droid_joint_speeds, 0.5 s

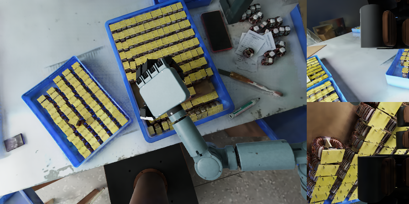R joints 116 -81 -1 76 -74 -69 -105, 415 -156 83, 26 -44 -86, -94 8 -32, 40, tips -72 -73 108, -80 -124 116, -57 -134 114, -14 -81 62, 5 -92 52. L joints -94 -51 -125 79 -104 -132 -17, 362 422 170, 93 0 -37, 0 -100 -1, 147, tips -81 47 121, -118 210 87, -92 222 82, -12 82 61, 8 91 53. Camera 251 -91 594, 20 -6 -98, -28 -96 0

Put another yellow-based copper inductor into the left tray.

[0.02, -0.01, 0.00, -0.04, 0.00, 0.02, 0.03, 0.74, 0.000, 0.000, 0.000, 0.005, 0.011, -0.004, 0.002, 0.005, -0.001, 0.000, 0.000, 0.000, 0.000, 0.000, 0.000, 0.00, 0.00, 0.00, 0.00, 0.00, 0.00, 0.00, 0.00, 0.000, 0.000, 0.000, 0.000, 0.000, 0.000, 0.000, 0.000, 0.000, 0.000, 0.000, 0.000, 0.000, 0.000, 0.000]
